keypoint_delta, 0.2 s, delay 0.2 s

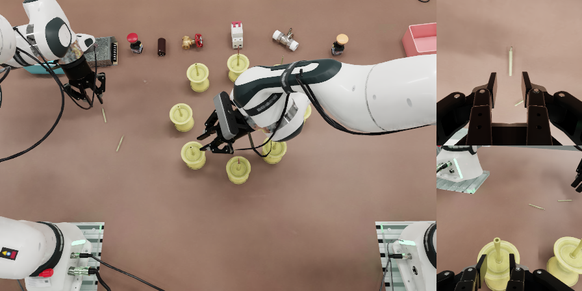R -82 926 323, -76 62 -19, -25 0 97, 32. L -448 991 497, 13 91 -39, 95 0 32, 31. Camera 1051, -4 95 32, 100 4 0

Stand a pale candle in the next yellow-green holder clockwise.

R503497499500499496498500505 L499507503506497496497497493
